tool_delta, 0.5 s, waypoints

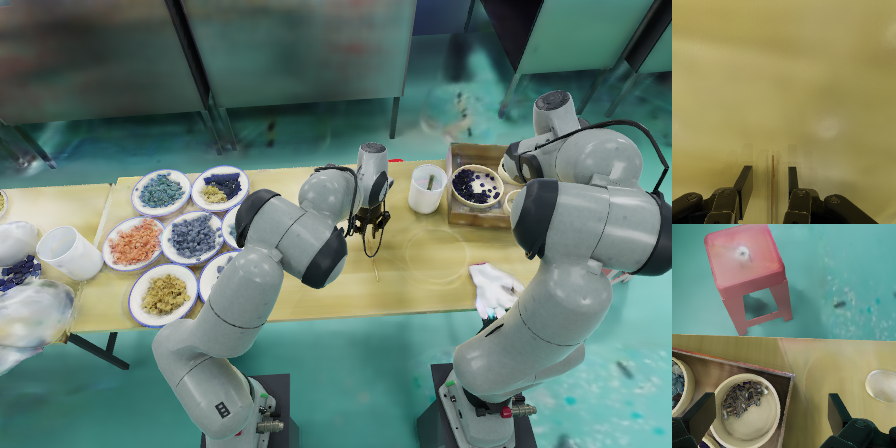R 622 928 741, 45 89 4, 9 -1 -100, 88. L 75 1142 702, 1 98 -18, 98 3 19, 31. Camera 1171, -2 84 55, 100 3 0

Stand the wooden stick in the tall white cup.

R500500500 L484500506497495501501
